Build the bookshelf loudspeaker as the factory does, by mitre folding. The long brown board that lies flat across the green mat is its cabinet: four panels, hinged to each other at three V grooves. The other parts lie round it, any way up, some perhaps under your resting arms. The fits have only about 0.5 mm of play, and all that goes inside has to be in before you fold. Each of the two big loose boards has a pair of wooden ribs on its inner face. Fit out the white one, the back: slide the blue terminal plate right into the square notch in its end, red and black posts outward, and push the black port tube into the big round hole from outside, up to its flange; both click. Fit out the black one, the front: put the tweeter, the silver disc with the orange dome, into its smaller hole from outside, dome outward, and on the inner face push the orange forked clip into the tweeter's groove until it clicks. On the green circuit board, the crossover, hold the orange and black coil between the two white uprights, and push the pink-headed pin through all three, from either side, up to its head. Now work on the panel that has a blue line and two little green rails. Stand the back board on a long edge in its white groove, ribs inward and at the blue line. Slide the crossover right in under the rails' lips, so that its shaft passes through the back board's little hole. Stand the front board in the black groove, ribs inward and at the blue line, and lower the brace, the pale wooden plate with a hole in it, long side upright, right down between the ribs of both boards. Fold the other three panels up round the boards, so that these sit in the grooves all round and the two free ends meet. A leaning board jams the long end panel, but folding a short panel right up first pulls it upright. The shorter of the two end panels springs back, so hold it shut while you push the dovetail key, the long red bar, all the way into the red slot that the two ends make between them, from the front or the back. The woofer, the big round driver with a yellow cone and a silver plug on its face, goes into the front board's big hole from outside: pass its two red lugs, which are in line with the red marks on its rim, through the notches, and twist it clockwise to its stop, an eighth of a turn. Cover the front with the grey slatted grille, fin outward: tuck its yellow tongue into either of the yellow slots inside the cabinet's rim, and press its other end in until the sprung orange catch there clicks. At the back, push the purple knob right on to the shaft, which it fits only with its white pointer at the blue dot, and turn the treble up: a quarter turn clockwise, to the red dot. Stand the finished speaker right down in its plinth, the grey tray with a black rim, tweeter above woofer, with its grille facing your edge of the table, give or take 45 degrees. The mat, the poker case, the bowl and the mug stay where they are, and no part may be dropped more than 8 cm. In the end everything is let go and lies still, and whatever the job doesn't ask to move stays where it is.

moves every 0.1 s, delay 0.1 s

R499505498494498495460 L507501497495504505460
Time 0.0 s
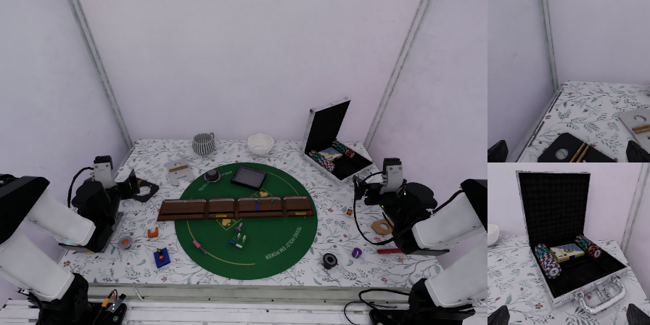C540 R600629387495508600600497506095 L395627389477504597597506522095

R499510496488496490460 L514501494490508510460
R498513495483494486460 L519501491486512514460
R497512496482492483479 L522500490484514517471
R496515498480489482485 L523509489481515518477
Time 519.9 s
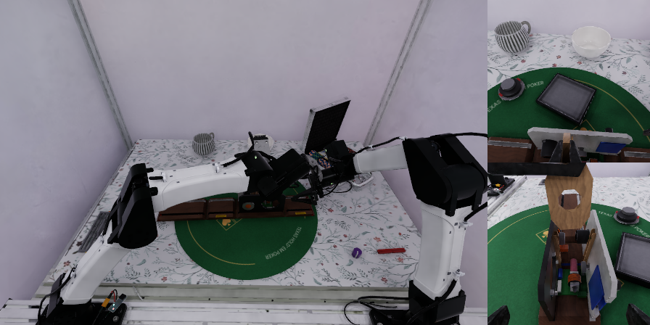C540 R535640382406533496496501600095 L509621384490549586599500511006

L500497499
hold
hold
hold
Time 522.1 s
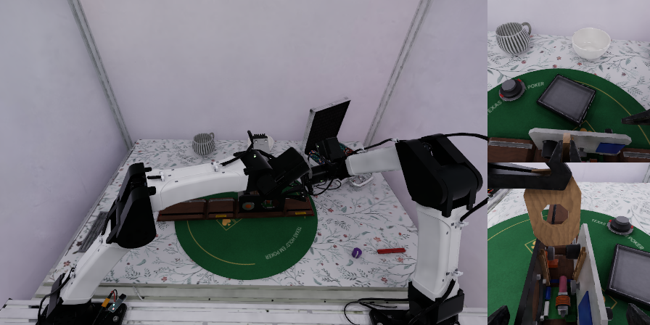C540 R527638385405533499498498600095 L509620384490549587599500511006

R495518490497499499500
R496516491
R497509495
hold
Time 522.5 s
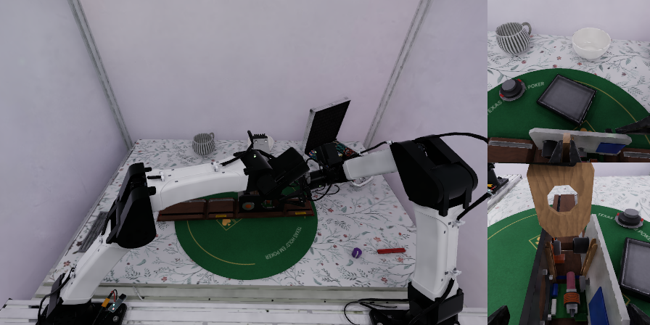C540 R526643382406534497497501600095 L509620384490549587599500511006

R500498502
R500498501
hold
R501499500500500500468
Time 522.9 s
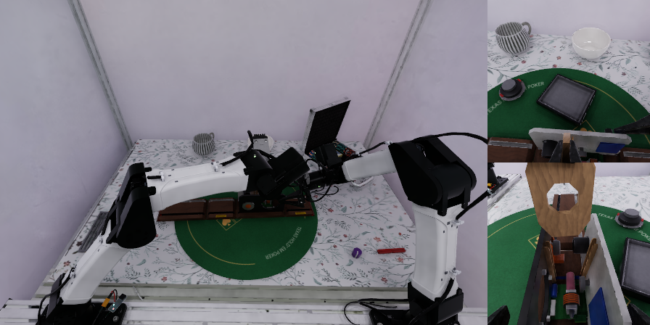C540 R526643383406533497497500600095 L509620384490549586599500511006

R501499500500500500468
R501499500500500500479
hold
hold
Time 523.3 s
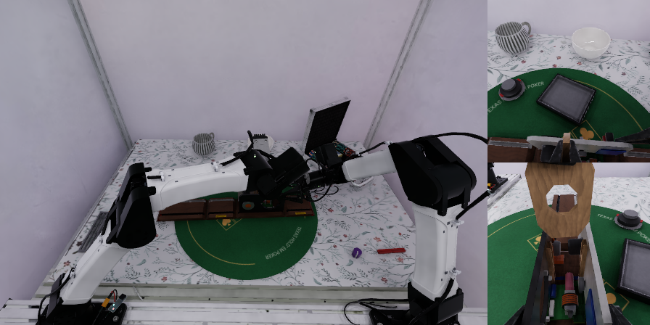C540 R526643383406533498497499600063 L509620384491549586599500511006

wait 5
L500503501
L501506502499500501495
L501506502
L501508502
L500512502
L500515501
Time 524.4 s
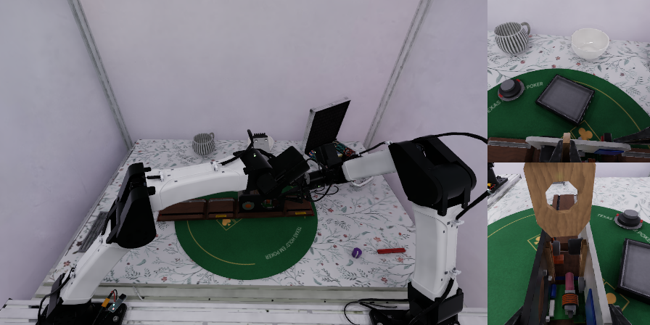C540 R526643383406533498497500600063 L509620384491549586599499511006

L500517502
L500519502
L500520502
L500518502
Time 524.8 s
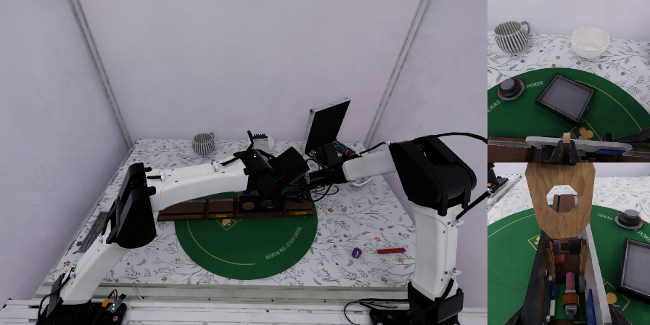C540 R526643383406533498497500600063 L509621384491550586599500511006

L500515502
L500512502
L500512502
L500512502
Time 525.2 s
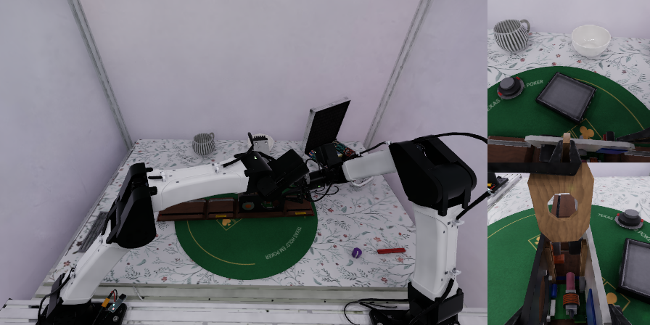C540 R526643383406533497497500600063 L509622384491550586599500511006

L500510502
L500507502
L500505502
L500505501
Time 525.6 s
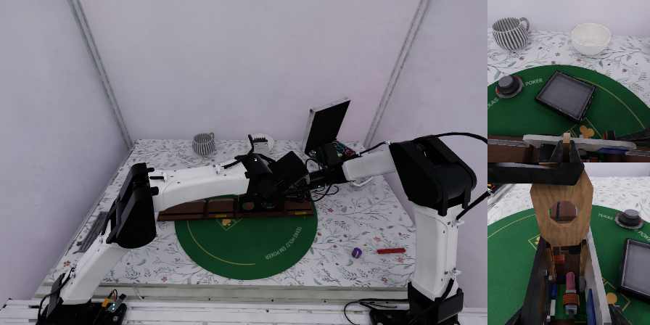C540 R526643383406533497497500600063 L509623384491550586599499511006

L499505501
L499504501
L499504501
L500503500
L500504500
L500503500
L500502500
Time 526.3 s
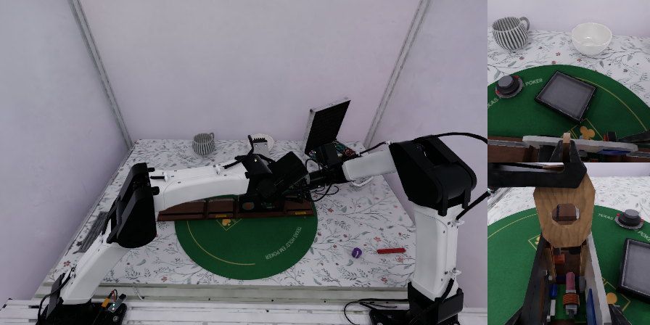C540 R526643383406533497497500600063 L509624385490550586599500511006

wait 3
L501502499
L501504498
L501504498
L501504498
